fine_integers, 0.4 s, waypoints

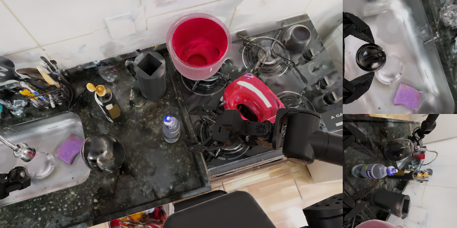R 369 -55 296, 46 75 -46, 85 -52 0, 82. L 417 574 49, 34 -15 -93, -39 -92 0, 79. Camera 156 45 1170, 28 -8 -95, -28 -96 0
36864,-5546,29605,-20303,-11324,-12293,8192,41711,57408,4923,29509,-5910,5676,7910

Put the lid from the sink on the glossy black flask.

36864,-5551,29597,-20294,-11332,-12294,8162,35660,51664,17515,29293,-5072,5452,3756
